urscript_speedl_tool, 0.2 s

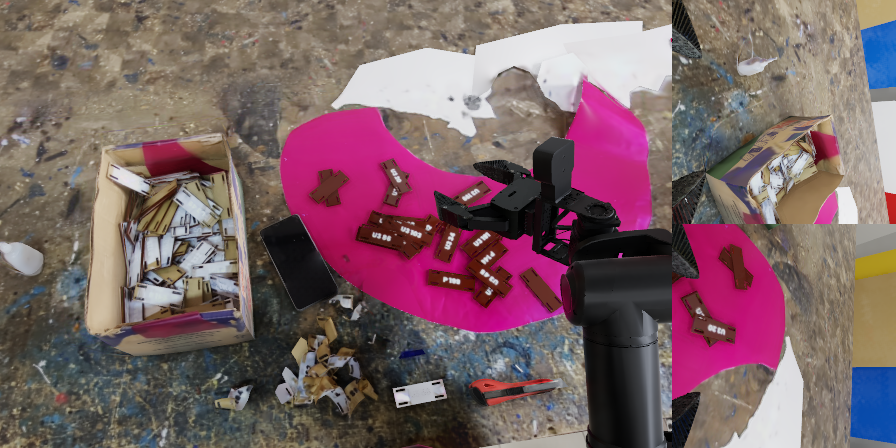R 188 660 409, -59 46 67, 78 11 61, 95. L -477 516 46, 18 59 79, 98 -2 -22, 95. Camera 757, 0 90 44, 100 0 0

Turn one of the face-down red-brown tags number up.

speedl(in_tool([-0.002, -0.162, 0.299, 0.06, -0.07, -0.13]), a=5) # right
rq_move(0) # right
speedl(in_tool([0.000, 0.000, 0.000, 0.00, 0.00, 0.00]), a=5) # left
rq_move(0) # left
